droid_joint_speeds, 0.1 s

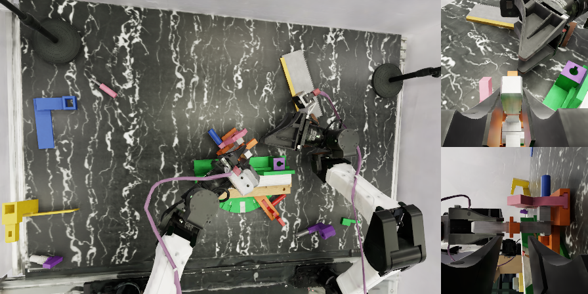R joints 8 139 73 65 -69 88, 444 -63 83, 21 98 -1, 1 -1 -100, 32. L joints -29 107 49 48 22 5, 408 5 115, 61 -77 -16, -78 -62 0, 18. Camera 458 179 723, -6 -18 -98, 2 -98 18

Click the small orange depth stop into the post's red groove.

[0.00, 0.00, 0.00, 0.00, 0.00, 0.00, 0.65, 0.00, 0.00, 0.00, 0.00, 0.00, 0.00, 1.00]
